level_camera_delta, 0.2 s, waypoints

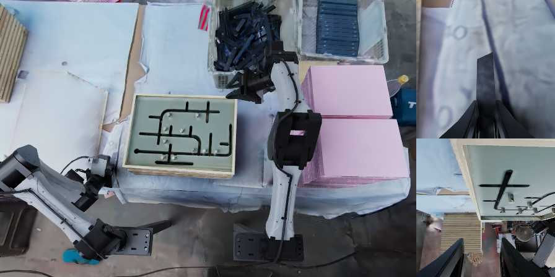R 70 765 396, -76 65 3, -3 1 -100, 35. L -415 992 173, 12 70 70, 98 4 -21, 17. Camera 1006, -1 96 28, 100 1 0

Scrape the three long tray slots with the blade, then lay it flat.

R500500500500500500501 L516506492498503495497
